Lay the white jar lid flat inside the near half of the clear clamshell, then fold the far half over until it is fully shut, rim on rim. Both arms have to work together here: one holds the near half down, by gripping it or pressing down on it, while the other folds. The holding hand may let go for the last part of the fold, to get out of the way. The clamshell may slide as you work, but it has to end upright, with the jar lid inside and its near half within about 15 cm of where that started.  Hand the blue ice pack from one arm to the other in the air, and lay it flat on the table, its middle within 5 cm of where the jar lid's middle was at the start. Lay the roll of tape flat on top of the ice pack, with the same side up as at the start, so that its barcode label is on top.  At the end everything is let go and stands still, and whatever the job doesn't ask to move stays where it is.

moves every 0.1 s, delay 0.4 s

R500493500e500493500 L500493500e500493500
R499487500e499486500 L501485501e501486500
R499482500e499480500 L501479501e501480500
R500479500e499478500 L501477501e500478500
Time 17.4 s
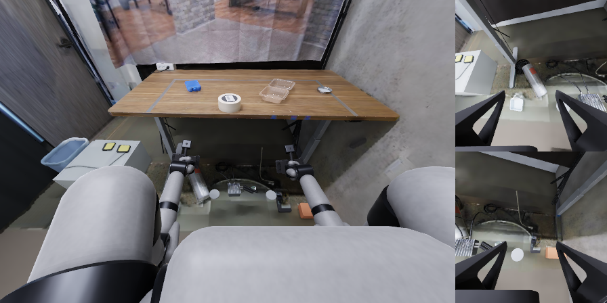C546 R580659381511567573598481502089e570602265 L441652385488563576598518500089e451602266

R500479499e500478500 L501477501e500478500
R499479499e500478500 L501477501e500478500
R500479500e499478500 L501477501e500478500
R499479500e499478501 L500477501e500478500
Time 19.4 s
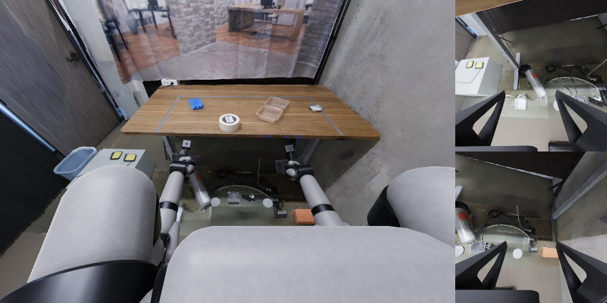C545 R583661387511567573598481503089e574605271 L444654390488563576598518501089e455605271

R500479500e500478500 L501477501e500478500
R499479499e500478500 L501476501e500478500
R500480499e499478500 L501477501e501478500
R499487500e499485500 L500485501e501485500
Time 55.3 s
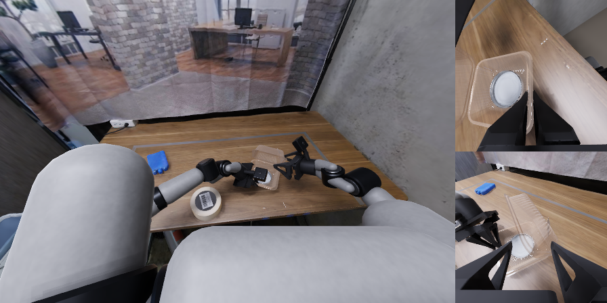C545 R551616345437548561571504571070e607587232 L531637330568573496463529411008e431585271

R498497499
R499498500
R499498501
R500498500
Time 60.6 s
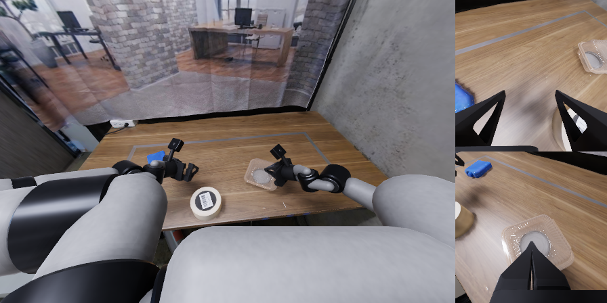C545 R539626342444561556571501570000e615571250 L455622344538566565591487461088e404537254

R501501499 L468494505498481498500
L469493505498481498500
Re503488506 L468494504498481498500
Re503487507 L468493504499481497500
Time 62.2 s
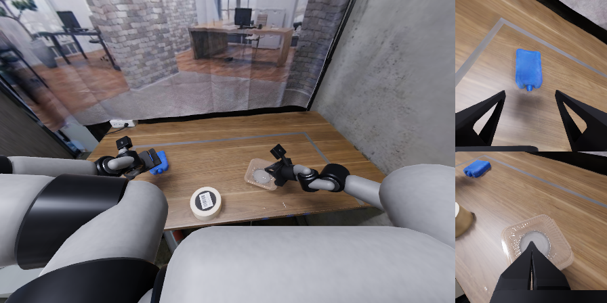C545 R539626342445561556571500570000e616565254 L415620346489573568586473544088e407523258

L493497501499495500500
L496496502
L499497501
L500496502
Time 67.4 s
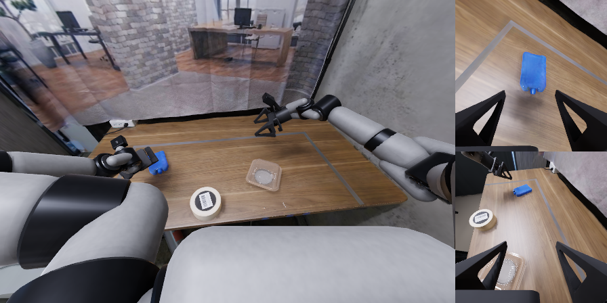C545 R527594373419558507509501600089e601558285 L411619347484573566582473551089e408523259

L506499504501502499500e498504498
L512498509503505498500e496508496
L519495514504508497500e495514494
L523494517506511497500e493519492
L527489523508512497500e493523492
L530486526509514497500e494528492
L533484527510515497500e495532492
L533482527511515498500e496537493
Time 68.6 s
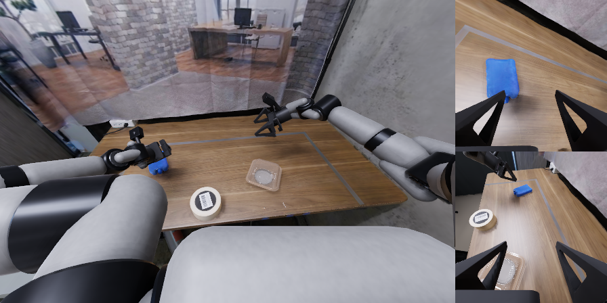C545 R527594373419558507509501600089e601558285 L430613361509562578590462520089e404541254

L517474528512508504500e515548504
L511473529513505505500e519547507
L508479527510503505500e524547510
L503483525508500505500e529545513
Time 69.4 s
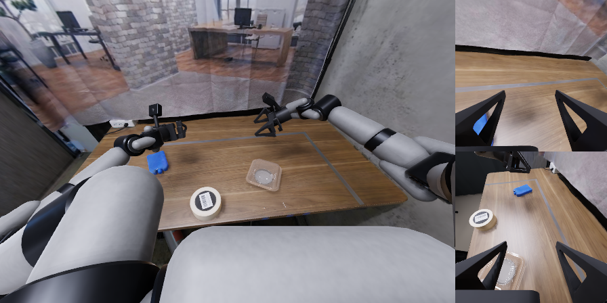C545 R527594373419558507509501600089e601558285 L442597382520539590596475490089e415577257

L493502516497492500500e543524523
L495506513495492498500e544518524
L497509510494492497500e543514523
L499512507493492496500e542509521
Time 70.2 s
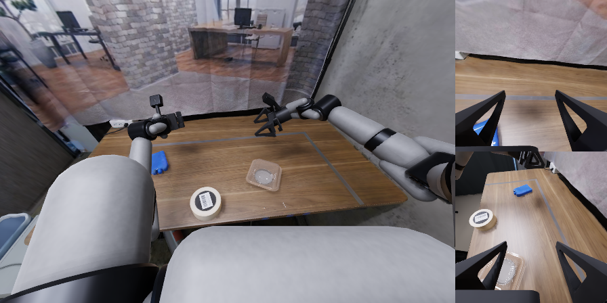C545 R527594373419558507509501600089e601558285 L434598393498546589597481512089e446597273

L511512499493497494500e525496512
L510510499494498496500e521496510
L508508499495499497500e515496507
L505504500497499497500e509497504
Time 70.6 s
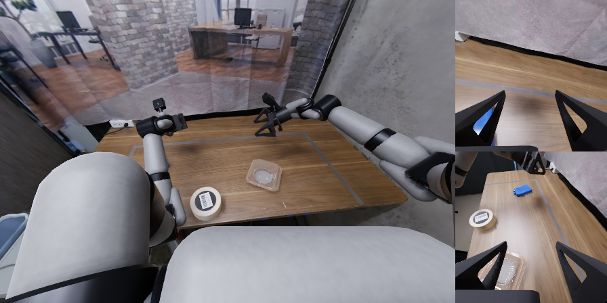C545 R527594373419558507509501600089e601558285 L436605393495556582594475523089e459598279

L503501500e504498502
hold
hold
hold
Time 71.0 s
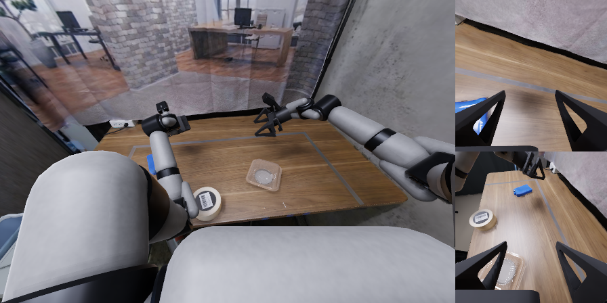C545 R527594373419558507509501600089e601558285 L439608393495562579592473527089e466597282

hold
B498499505
B495499511
B492499516
B490499517
B490499519
B489499518
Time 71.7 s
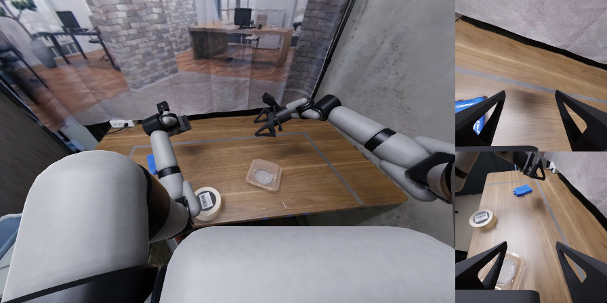C545 R527594373419558507509501600089e600558285 L439608393496562578592472527089e466597282

B489500518
B489500518
B489500519
B489500519
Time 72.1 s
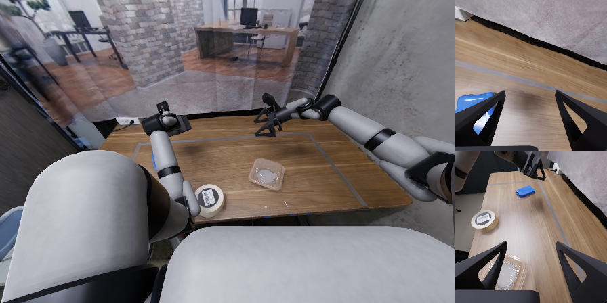C546 R530594375419558506508501600089e604558288 L441608394495562578592472528089e470597284

B489500519
B489500518
B489500518
B489500518
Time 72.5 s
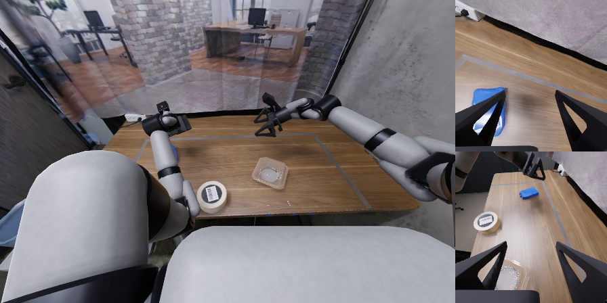C546 R533590374419558506508501600089e607554286 L445605393495562578592472527089e473594283

B489500518
B489500518
B489500519
B489500518
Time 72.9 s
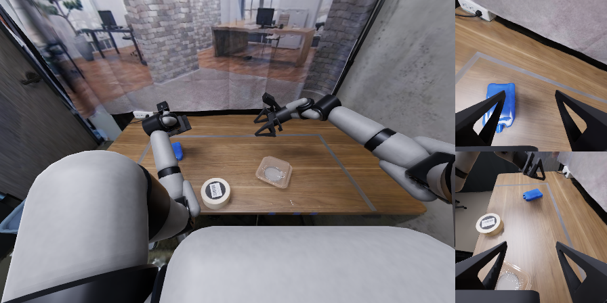C545 R527592375418558506508501600089e602556288 L438607394495562578592472528089e467595284

B489500519
B489500518
B489500518
B492500513
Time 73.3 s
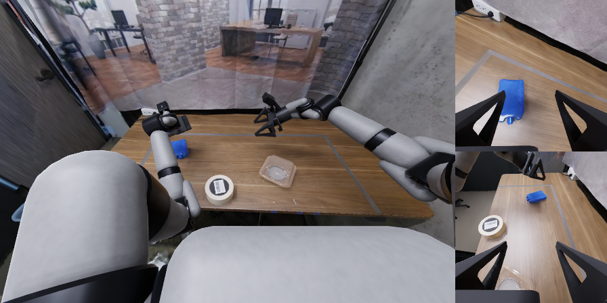C546 R529592374419558506508501600089e603556287 L441607393495562578592472528089e469595283

B495500507
hold
hold
hold
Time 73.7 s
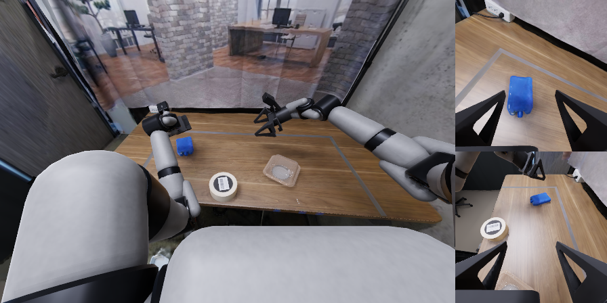C546 R529592375419558506508501600089e603556288 L440607394495562578592472528089e469596285

R500506500e500506500 L501506500e499507499
R500513500e500513500 L501513501e499514499
R500519500e500519500 L501519501e500519499
R500522499e500522499 L502521501e500522499
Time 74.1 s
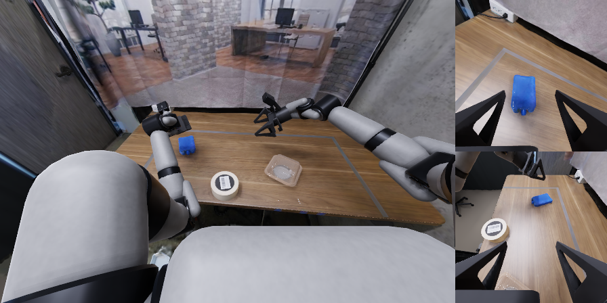C545 R531591371419558507509501600089e604556283 L443606392496562578592472527089e470595282

R500523499e500523499 L501521501e500522499
R501524500e500523500 L501521501e500523499
R500524499e500523500 L502521501e501523499
R500518499e500517500 L502515501e501517499
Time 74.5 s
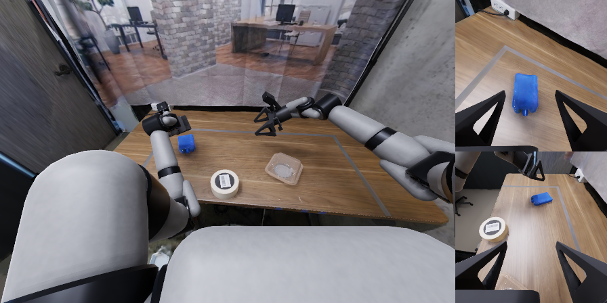C546 R525598376419558507509500600089e599562288 L436614395494563578592473528089e465602286

R500511499e500511500 L502508501e500510499
R500506500e500506500 L502503502e500506500
R500505500e500505500 L502502502e500505500
R500505500e500505500 L502502501e500506500
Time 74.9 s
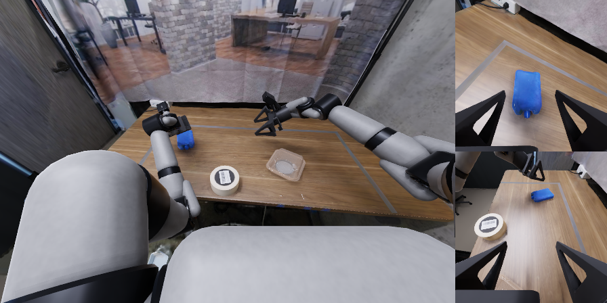C545 R530593377419558507509500600089e603557289 L441609396494563578592473528089e469596287

R500505500e501505500 L502501502e500507500
R500505499e501505500 L502502502e500507501
R501506499e501506499 L502502502e500507500
R500505500e500505500 L502502501e500505499
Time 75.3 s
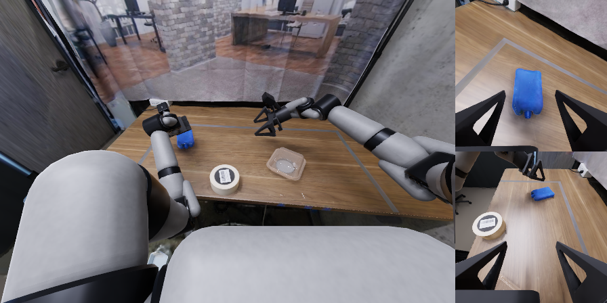C545 R529592377419558507508500600089e603557289 L441608396494563578592473529089e469596286

R500504500e500504500 Le501505500
R500505499e501504500 L502501501e500505500
R501505500e501504500 L502501502e500506500
R501506500e501505500 L502501502e500507501
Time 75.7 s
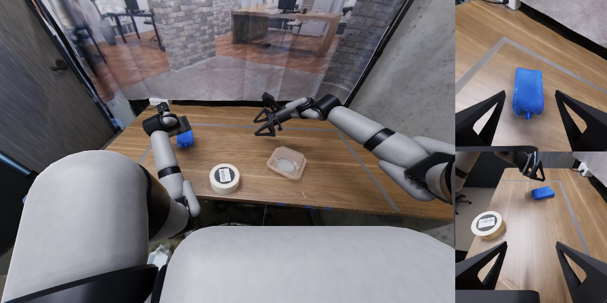C545 R530591377419558506508500600089e604555289 L441607396494563577592473529089e470594286

R501506500e501506500 L502502502e500507500
R500505500e500505500 L501501501e500506500
R500505499e501504500 L502501501e500506500
R500505499e501504500 L502501501e500506500
R501505500e501504500 L502501502e500506501
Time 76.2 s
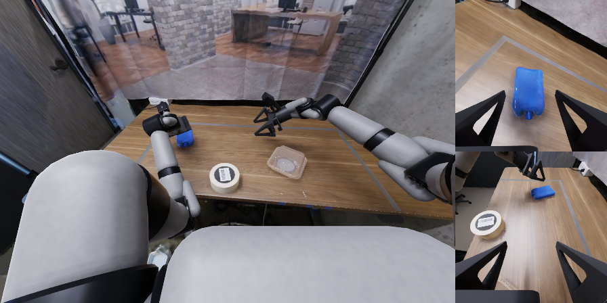C545 R530591377419558506508500600089e604555289 L441607396494563577592473529089e470594286

R501504500e501504500 L502500502e500506501
R501504500e501504500 L502500502e500505500
Re500502500 L502500501e500503499
Re500501500 L502499501e501502499
Re500501500 L501498501e501501499
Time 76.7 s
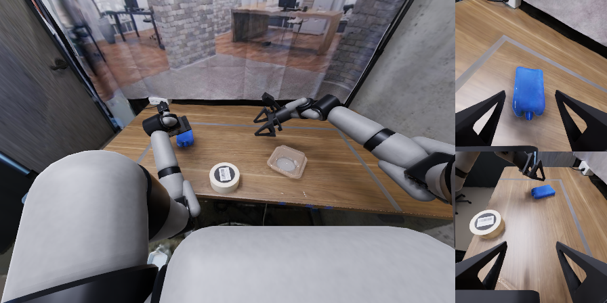C545 R529593378419558507508500600089e603557291 L441609398494563578592473528089e469596288

hold
hold
hold
hold
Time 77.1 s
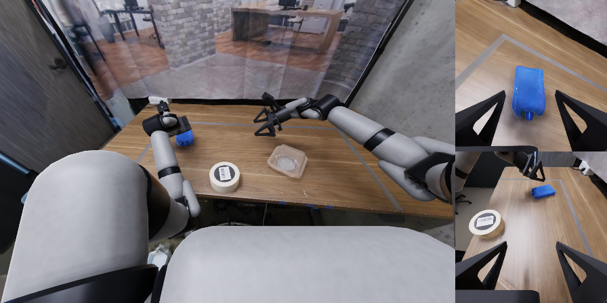C545 R529592378419558507508501600089e603557291 L441608398495563578592473528089e469596288

L501505502
L501510504
L502519507501501500500
L505527509
L502528506e508502500
L500528502e509503499
L503519500
L504514500
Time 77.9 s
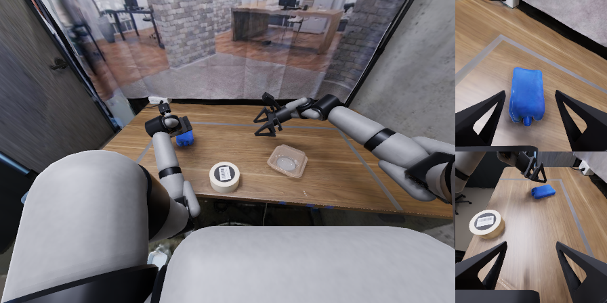C545 R529592378418558507509501600089e603557291 L442611401496561579592471527089e469596288

L506512502
L509511502499501501500
L510509502
L506506501e510500502
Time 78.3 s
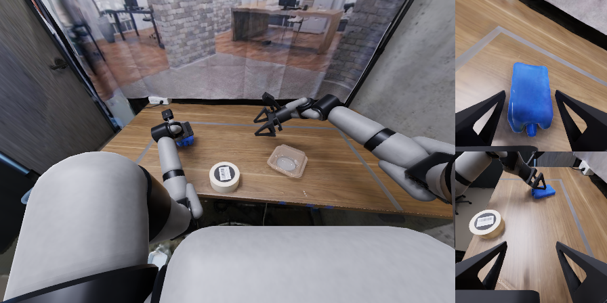C545 R529592378418558507509501600089e603557291 L441618401495561579592473527089e470596287

L503508500497500506500e509501502
L504509500497500510500
L502511500496500513500
L499514499495499515500
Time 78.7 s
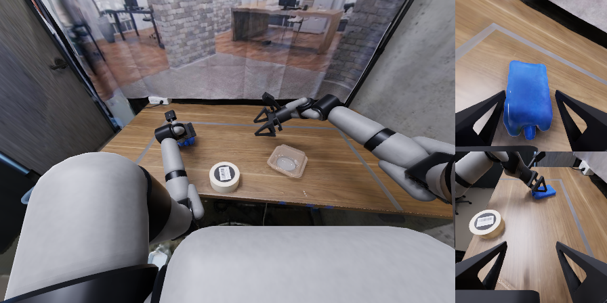C545 R529592378418558507509501600089e603557291 L444620402494562578593475526089e472597287

L498511498496499510500
L498507499498500507500
L497508498497500507500e508501501
L497508498498499505500e509501501
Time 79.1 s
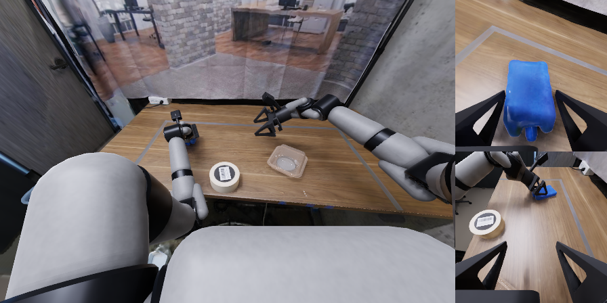C545 R529592378418558507509501600089e603557291 L446622403485564576596491527089e474596288

L501507499
L501507499
L501506499
L501506499
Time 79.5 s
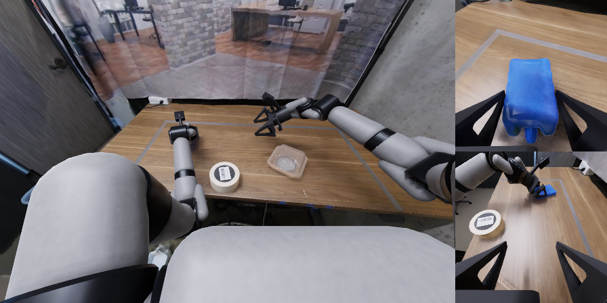C545 R529592378418558507509501600089e603557291 L444623402478563574596502528089e474596288

L501506499
L500505499
L500503499
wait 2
R499501498 L500500501500500500465
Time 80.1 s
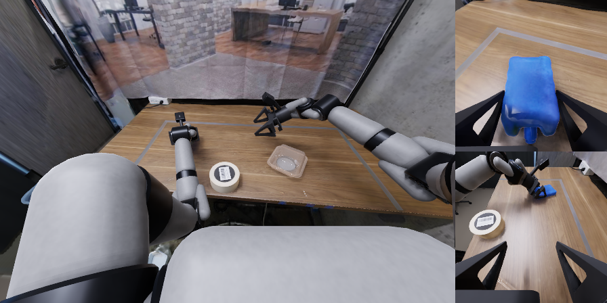C545 R529592378418558507509501600089e603557291 L444624402478564574596501528089e475597288

R499502495 L500500501500500500465
R499502493 L500500500500500500467
R500503495 L500501500499500500467
R501504497 L499494500500500500467
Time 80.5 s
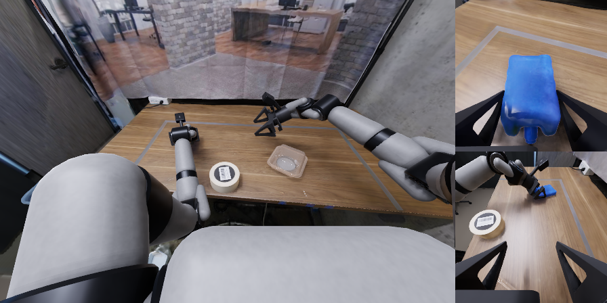C545 R529592378418558507508501600089e603556290 L444625402478564574596501528088e475597288

R500504499 L499489500e507499503
R500503500 L501481498499503500490e504499502
R500502500 L504472499500505501490
R500502500 L508469499502510502490
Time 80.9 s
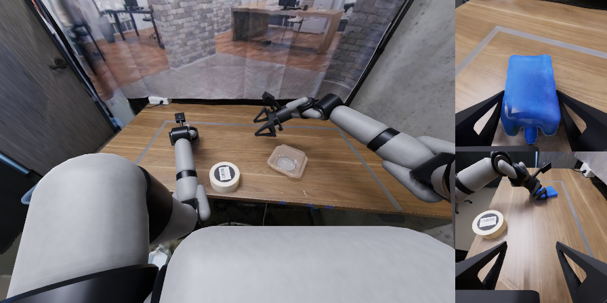C545 R529591376418557506507500600089e604556290 L444624402478564573596501528088e475597288

R500502500 L514471498503514502490
R500502500 L515478494501517501490
R500502500 L518483492500518501490
L519484492501519501490
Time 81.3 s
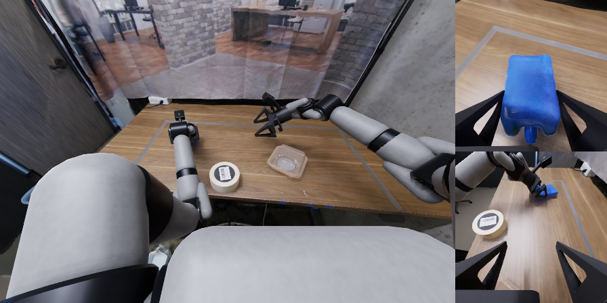C545 R529591376418558506508500600089e604556289 L448618401485566574598499520088e474597287

L519482493501519501490
L519483493501519501490
L520482493501519501490
L520483493502519502490
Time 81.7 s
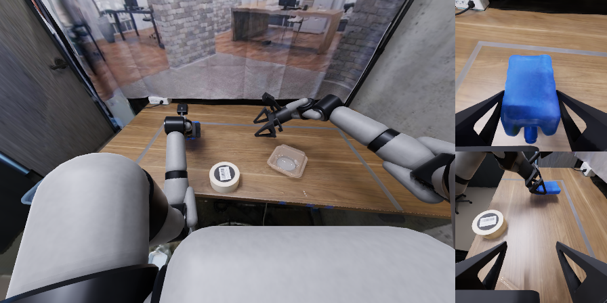C545 R529592376418558506508500600089e604556289 L455611398504565576600499496088e463597284

L520485493502519502490
L520489494502519501490
L520490494501519501490
L521490493501519501490
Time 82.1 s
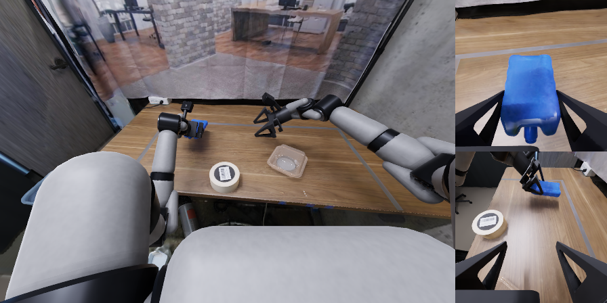C545 R529592376418558506508500600089e604556289 L463606395523566572596499470088e452595282

L521490493502519501490
L520492493502519501490
L521494492501519501490
L520494492501519501490
